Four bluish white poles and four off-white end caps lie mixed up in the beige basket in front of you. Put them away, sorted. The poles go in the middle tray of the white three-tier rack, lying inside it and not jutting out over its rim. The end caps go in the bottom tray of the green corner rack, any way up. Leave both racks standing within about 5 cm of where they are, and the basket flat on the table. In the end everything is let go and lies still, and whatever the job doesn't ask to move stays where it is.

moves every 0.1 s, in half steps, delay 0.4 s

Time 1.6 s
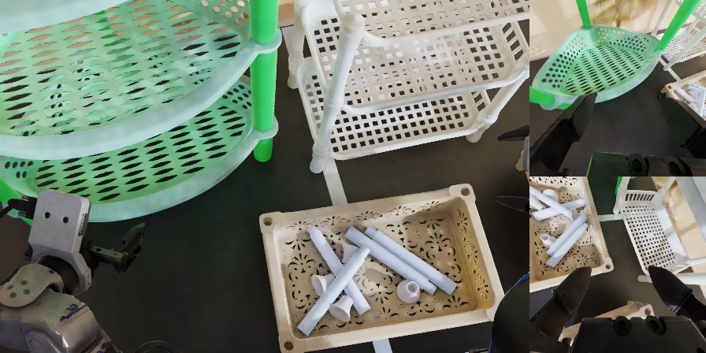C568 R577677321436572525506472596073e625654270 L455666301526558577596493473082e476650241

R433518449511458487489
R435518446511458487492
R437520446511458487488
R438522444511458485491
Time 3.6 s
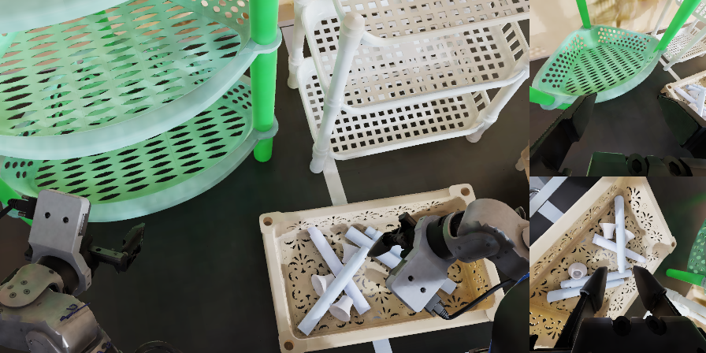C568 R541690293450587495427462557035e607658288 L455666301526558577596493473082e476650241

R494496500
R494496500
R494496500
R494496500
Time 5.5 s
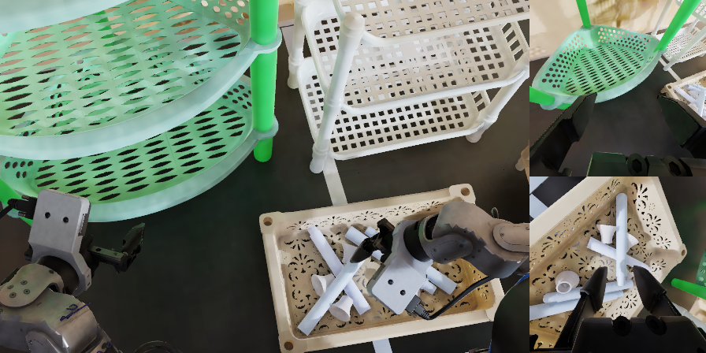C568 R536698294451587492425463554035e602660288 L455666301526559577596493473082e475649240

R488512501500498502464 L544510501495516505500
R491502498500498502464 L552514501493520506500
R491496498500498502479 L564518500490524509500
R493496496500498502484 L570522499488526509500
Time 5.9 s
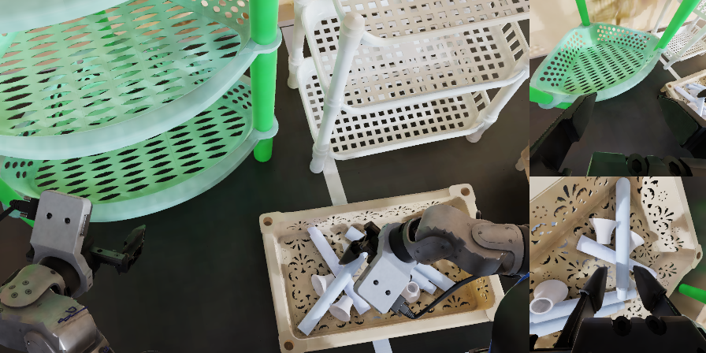C568 R533704295451587491424463554035e600662288 L457667301527560575596493471082e475648239

R493496496500498502484 L574524498488528509500
R493496496500498502484 L574526498490528509500e500496492
R496482499 L575528495490528509500e498496492
R498468500501500504490 L577526493487528507500
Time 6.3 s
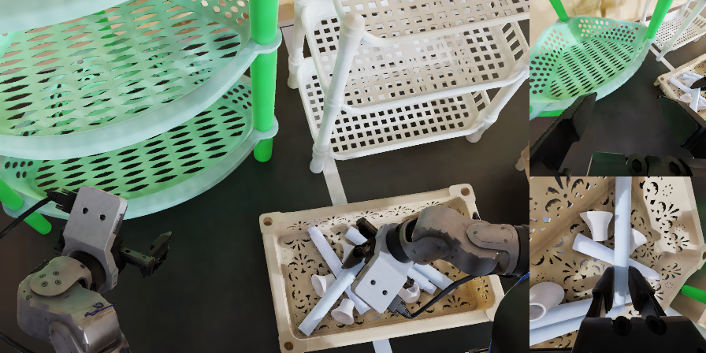C568 R533705295451587491424463554016e599662288 L466670300533566567591496459082e476649237

R501454506501502504490 L577522493490528509491
R501446512501504506490 L574524489488528509491
R507438519504508507490 L573524488490528509488
R512430524504510507490 L573524488490526509492
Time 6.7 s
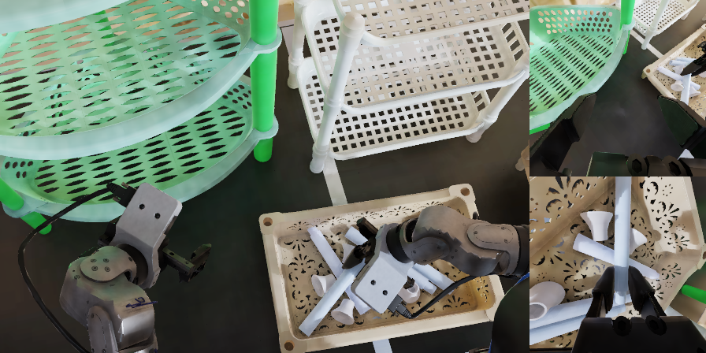C568 R534704295452587491424464554016e600661288 L479675299540572556583498445082e476649236

R519426532506516509490 L564522486490524511488
R521424540509518510490 L559520487492522508492
R521430542509520510490 L550518487492518508495
R524432547511522512490 L547518488494516508491
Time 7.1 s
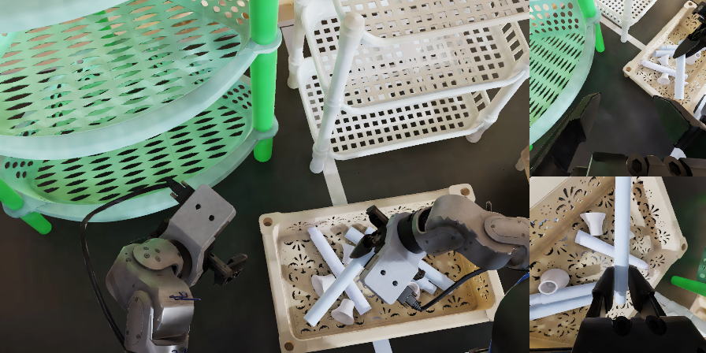C568 R536695298450587495427461557016e603659289 L491679297544578544573498431067e476650238

R528434553511524512490 L548520486494518508491
R530434554511524512490 L548520486493518506495
R530436552511526512490 L550520485493518506491
R532436554514528513490 L550522485493518506491
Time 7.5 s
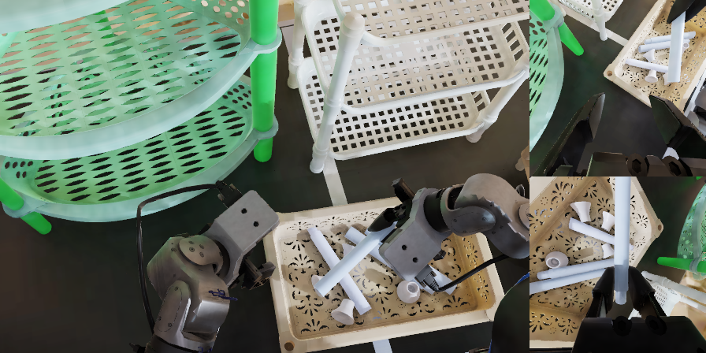C568 R541684305447585506436455563016e607655290 L501682295545582535563498423055e476650240

R534442551513526511490 L546524486494516508495
R535440549511526512490 L542524487496514507500
R535436549513528511490 L538526488495512505500
R535440547511528512490 L534524489495512505500
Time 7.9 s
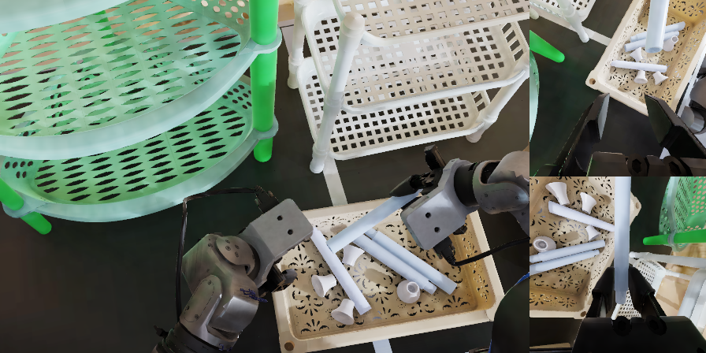C568 R547674315445581520449448568016e611651290 L509685292546585526554497416043e477651244

R534440543513526511490 L529522493497510505500
R531442540511524510490 L524520496499508504500
R526446537510520508490 L518518497
R520454530508516508490 L515514500500504502500
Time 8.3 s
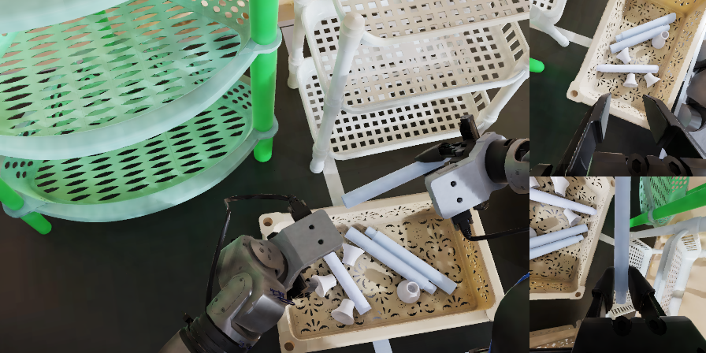C568 R554665322445576534463441571016e614648289 L516689290544587519547496412042e478653248

R519464526506514507490 L509508502
R516468523505512505490e507478502 L505504503
R511472520505510505490e505478503 L501500506
R509476518505508503490 L501498506
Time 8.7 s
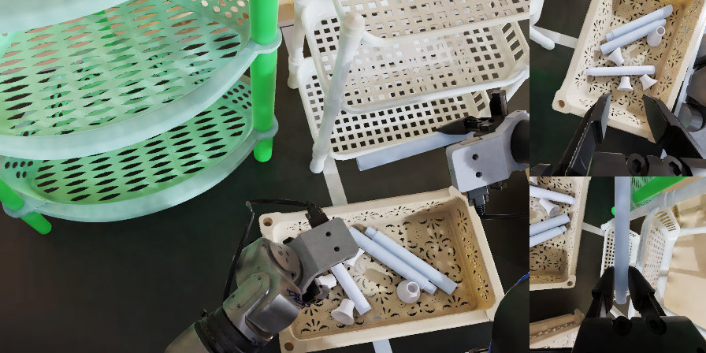C568 R558658328447572544473436572016e616645289 L519693289543589517544495410042e480655249

R506482515501506504490 L501498506
R508480516503508503490 L501498506
R508480515503508503490 L501498506
R508480515503508503490 L501498506
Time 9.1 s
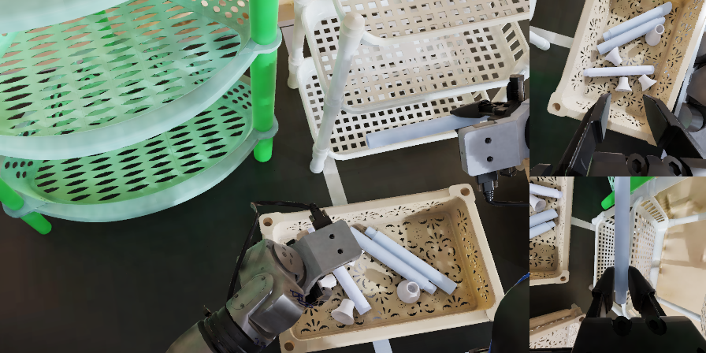C568 R560654330448570549477433571016e617642289 L520693288543589516543495410042e480655250

R507484513503506503490 L501498506
R506488509 L501498506
R504488507 L501498506
R504492507 L499500504
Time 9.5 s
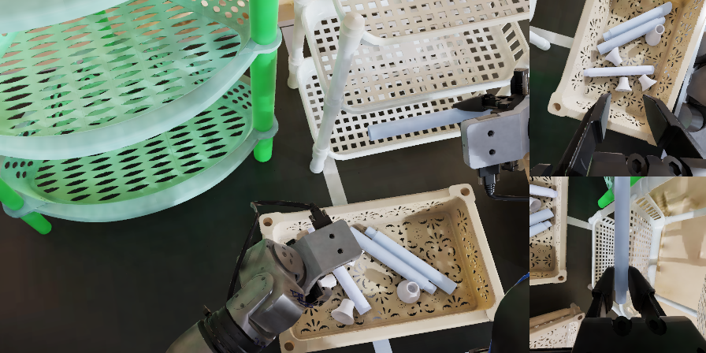C568 R560652331448569550480433571016e617641290 L520693288543589516543495410042e480655250

R504492507 L499500504
R503492505
R503492505
R503492505
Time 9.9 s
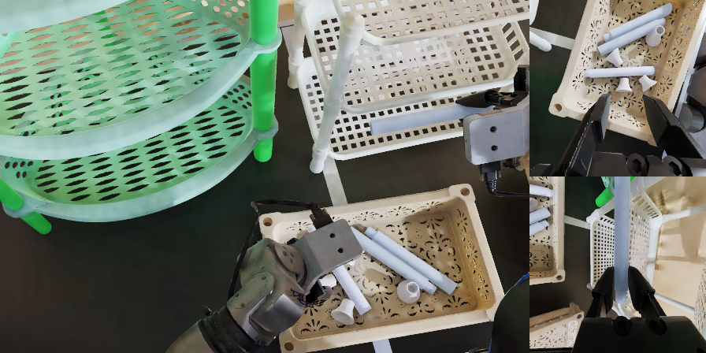C568 R561651332449569551481433571016e617641290 L520693289543589516543495410042e480655250

R503492505
R503494505
R503494505
R503492505
R501492506
R501492506
R497492536509510502490 L508524500500500498500
R492490564515516500490 L515546500499500496500
R493496584522528498490 L516558500
R496506583524534498490 L513556501
R497514579522530498490 L510552499
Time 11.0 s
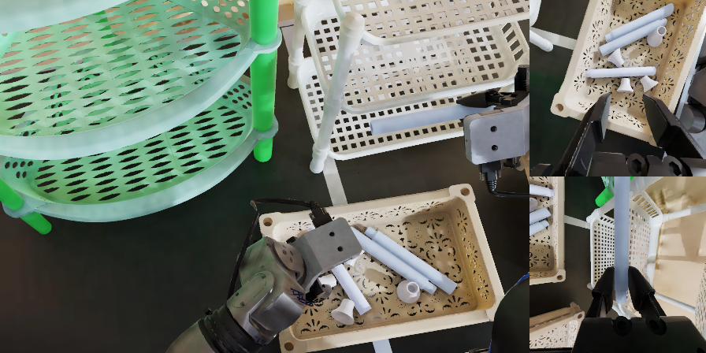C568 R560651332449569552481432571016e615641291 L520694289544588517543496410042e481656250

R497512579518524499490 L510548499
R496506580516518500490 L508538498
R491500579516514500490 L506530499
R490496575514510498490 L503518497498500499460
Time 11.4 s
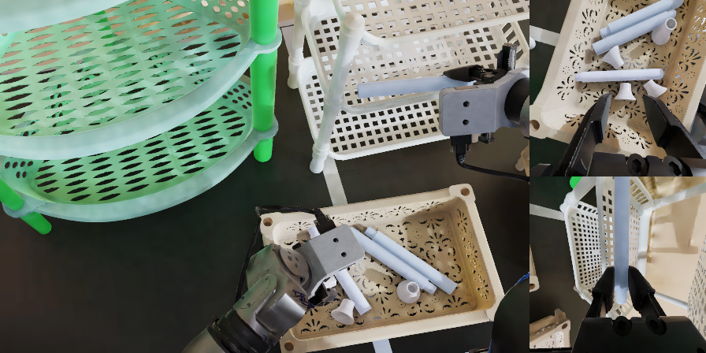C568 R558653345458562566491425565016e609642295 L523703290545588516543495410042e483660249

R491494568512508499490 L503510497498500499460
R495492553508504500490 L501504496498500499472
R497492538506502500490 L501504496498500500472
R497488521 L500504494498500500472
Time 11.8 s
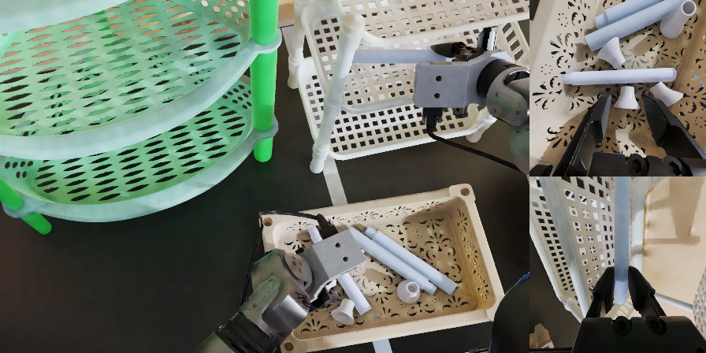C568 R556656357464558573496421561016e603644297 L524709290545588517543495410029e485662248

R494486510 L500504494
R495484505503500503515 L497488497
R495484503503500503515 L496472499500500502490
R495484503503500503512 L485448506503502505490
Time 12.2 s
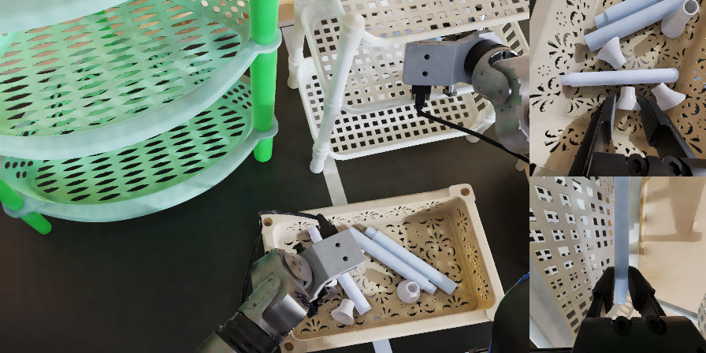C568 R556657364466557575496419559016e600643299 L524709290545588516543495410029e485662248

R495484503 L478434512506504509490
R498482490 L462434520510504516490
R500478475 L452442523513504519490
R502478467502498501500 L448452522513502519490
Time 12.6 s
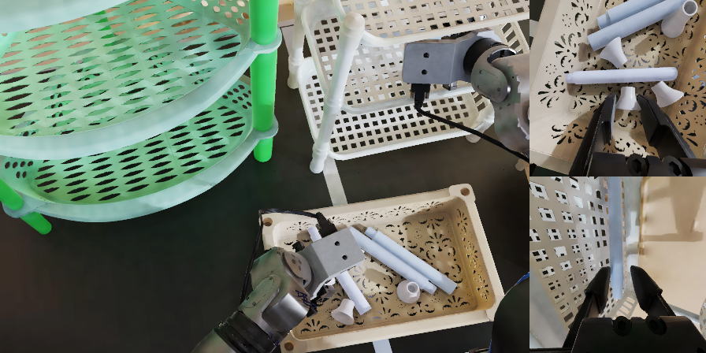C568 R556657364466557575496419559029e600643299 L523705291543589517543497410029e484660250

R506476459500496502500 L440458525514502523490
R509478454499496502500 L434462531517504527490
R507478461 L445472528516504523490
R503476462499496504500 L443478527514504523490
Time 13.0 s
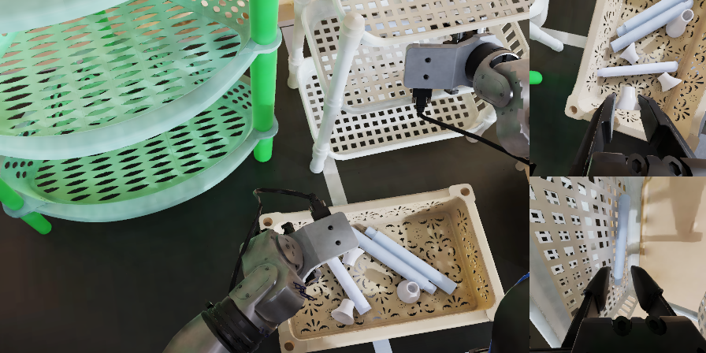C568 R556657361466557574496420560029e602643298 L515695295534591523540508409029e480653252

R507474461499496504500 L438474530517502527490
R508474467 L439474528515502527490
R506474459499494504500 L440472530515502527490
R506472451499494502500 L434468531518502530490
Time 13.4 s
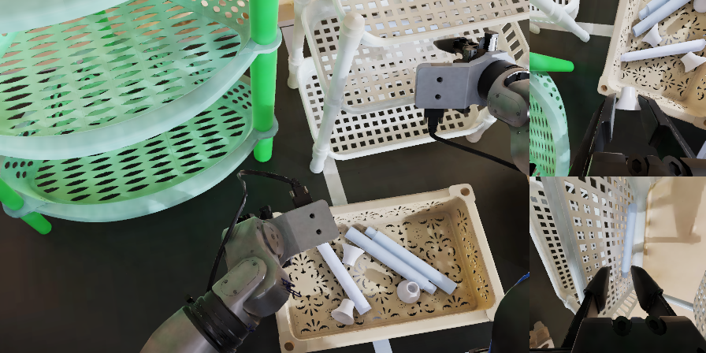C568 R558656353464560572494422562029e606643296 L505689300522593530536521409029e476647252

R506474459499494502500 L443472527515500527490
R493492454499486496500 L441472529516500529490
R483508449499476490500 L435468535519500534490
R485510458499480490500 L443474527516498529490
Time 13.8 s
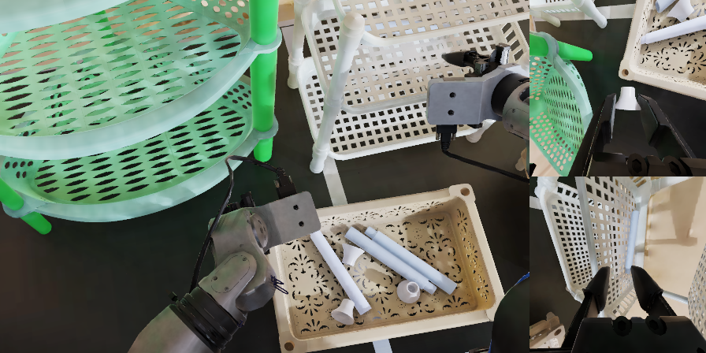C568 R560653346462561569492423563029e609642295 L494684305507592539530536411029e475642251

R478516460498474486500 L445476528516498529490
R474522461497470482500 L440476532516498531490
R469528458498462478500 L435478535517498535490
R469530458498460478500 L440482534515498533490
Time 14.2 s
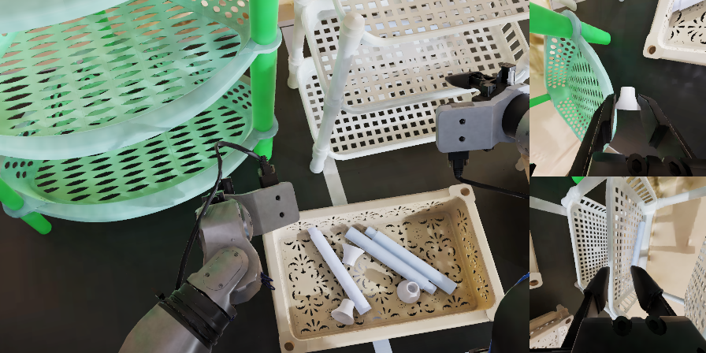C568 R558654337458564564482425563029e612641293 L485680310492588547521548415029e474639251

R467530461498458478500 L460488522509498520490
R468532463498460476500 L478492512506498509490
R469532467496460476500 L491494504
R469530469496460476500 L492494502
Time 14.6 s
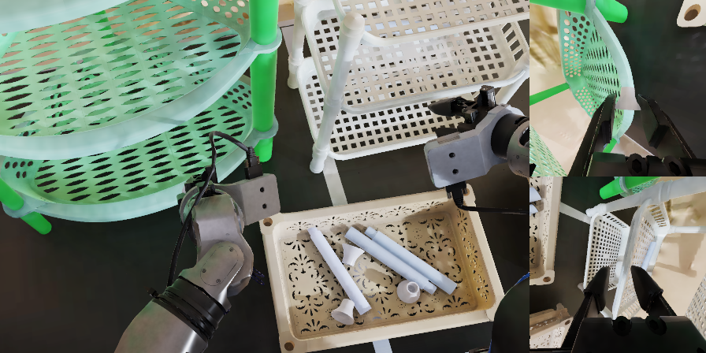C568 R553659330454570554461429559029e612641293 L476677315477581554512558419029e474638252

R471530468496460476500 L492492502
R471530468497460478500 L492492502
R474530470497460478500 L493492504
R476528471497460478500 L493492504
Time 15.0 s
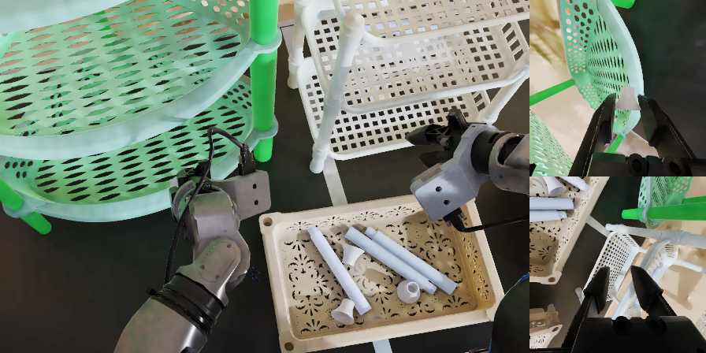C568 R548664324453578540438438548029e611641294 L474677317475579555510559420029e474638252

R476526469496460476500 L493492504
R478528469494460477500 L495492503
R479528468495460479500 L495492503
R482528470495460479500 L495492503
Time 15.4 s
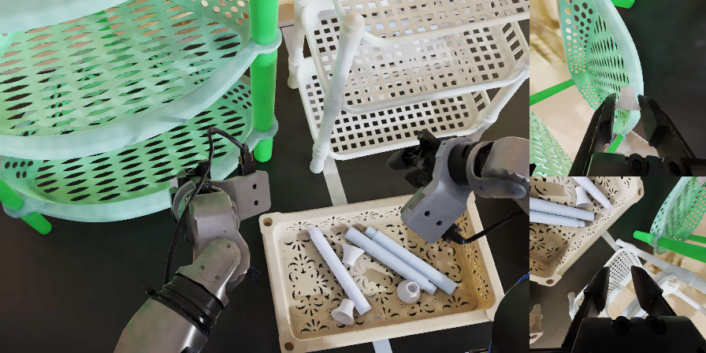C568 R544670318455585527420448531029e608640296 L474677317474579555510559420029e474638252

R482524470495458479500e467482517 L495492503
R481524468495458479500e463478518 L495492503
R485526467495460479500 L494492501
R484528463493460479500 L494492501
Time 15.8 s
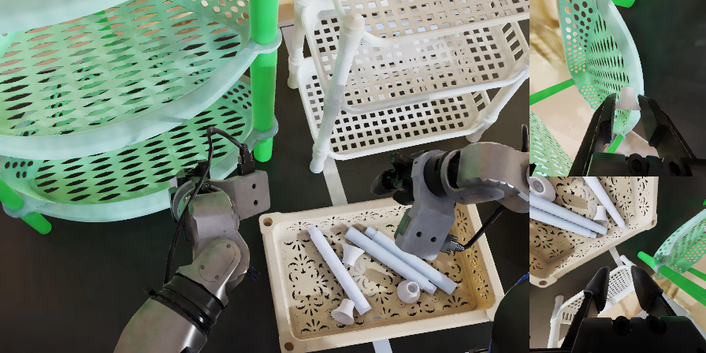C568 R540675312462591514409461512029e603639299 L474677317474579555510559420029e474638252

R485526467493460479500 L495492503
R486526469492460477500 L494494501
R488526470495460479500 L494494501
R490526469495462479500e448480507 L494494501
